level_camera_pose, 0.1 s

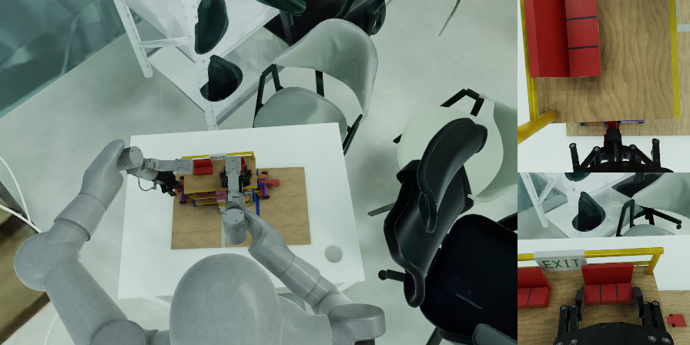R -80 1124 494, -4 50 87, 100 -3 7, 59. L -284 1196 479, 37 92 8, 6 7 -100, 0. Camera 1278, 0 92 40, 100 1 0
R480781374496550587600497507059 L429799370537592508506507400000

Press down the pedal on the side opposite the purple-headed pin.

R480781374496550587600497506018 L425799370536593509507507400000
